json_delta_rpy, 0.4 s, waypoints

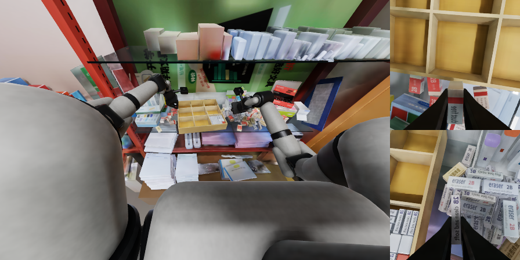R 639 -183 95, 68 18 -71, 27 -96 1, 10. L 659 181 105, 22 -26 -94, -96 -25 -16, 16. Base. Camera 63 60 512, 69 0 -72, 0 -100 0

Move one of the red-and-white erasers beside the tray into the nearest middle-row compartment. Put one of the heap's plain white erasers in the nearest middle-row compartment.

{"right": {"position": {"x": 44.6, "y": 108.8, "z": 0.3}, "rotation": {"roll": -0.9, "pitch": 9.5, "yaw": 0.9}, "grip": 0.04}, "left": {"position": {"x": 17.6, "y": -33.6, "z": -3.7}, "rotation": {"roll": -3.7, "pitch": -7.8, "yaw": 15.6}, "grip": 0.10}}
